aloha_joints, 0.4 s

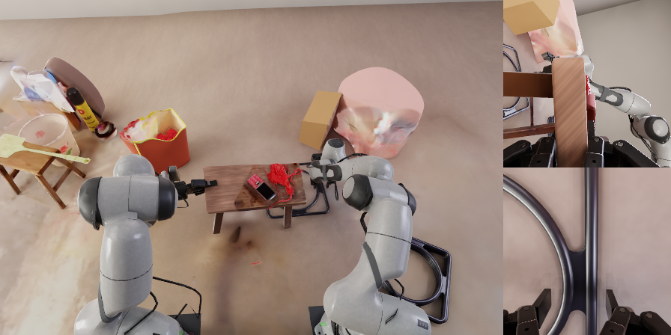R joints -21 71 16 -77 -25 141 3, 676 -402 23, -4 0 -100, 3 -100 0, 64. L joints -15 38 26 -125 -99 77 81, 531 126 337, 17 -99 -1, -22 -5 97, 29. Camera -93 6 1365, 56 -3 -83, -6 -100 0
[-0.267, 0.666, 0.461, -2.180, -1.727, 1.350, 1.407, 0.32, -0.361, 1.234, 0.271, -1.336, -0.440, 2.468, 0.054, 0.72]

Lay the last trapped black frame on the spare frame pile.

[-0.275, 0.657, 0.459, -2.190, -1.722, 1.354, 1.404, 0.00, -0.351, 1.285, 0.265, -1.279, -0.451, 2.491, 0.039, 0.72]
